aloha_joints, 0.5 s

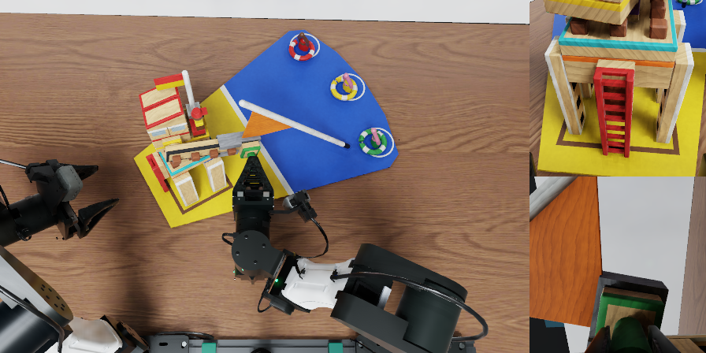R joints 64 109 40 69 63 92, 312 39 170, 100 1 1, 1 1 -100, 18. L joints 43 95 57 -71 68 112, 272 298 159, 55 -75 -36, -81 -59 -1, 71. Camera 15 40 893, 36 -3 -93, 0 -100 3
[0.751, 1.665, 0.997, -1.241, 1.179, 1.947, 0.71, 1.119, 1.906, 0.690, 1.204, 1.098, 1.600, 0.18]

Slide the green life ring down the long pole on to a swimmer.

[0.758, 1.671, 0.960, -1.234, 1.201, 1.967, 0.71, 1.123, 1.911, 0.689, 1.204, 1.098, 1.600, 0.16]
